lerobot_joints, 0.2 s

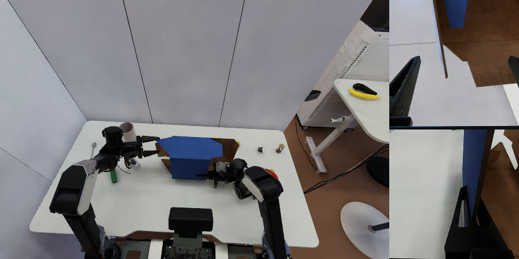R joints 23 130 -38 -85 68 -8, 315 -31 57, -1 100 -6, 100 1 0, 2. L joints -2 106 -59 -25 -71 113, 386 166 179, 28 -95 -13, -3 12 -99, 97. Camera -45 -3 853, 62 1 -78, 5 -100 3
{"right_j1.pos": 23.2, "right_j2.pos": 130.5, "right_j3.pos": -38.2, "right_j4.pos": -85.3, "right_j5.pos": 67.7, "right_j6.pos": -7.9, "right_grip.pos": 3, "left_j1.pos": -1.7, "left_j2.pos": 106.2, "left_j3.pos": -59.4, "left_j4.pos": -24.8, "left_j5.pos": -71.0, "left_j6.pos": 112.9, "left_grip.pos": 99}

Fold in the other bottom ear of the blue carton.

{"right_j1.pos": 23.1, "right_j2.pos": 130.9, "right_j3.pos": -38.4, "right_j4.pos": -85.3, "right_j5.pos": 67.2, "right_j6.pos": -8.6, "right_grip.pos": 0, "left_j1.pos": -3.2, "left_j2.pos": 111.1, "left_j3.pos": -56.2, "left_j4.pos": -33.4, "left_j5.pos": -69.8, "left_j6.pos": 111.7, "left_grip.pos": 100}
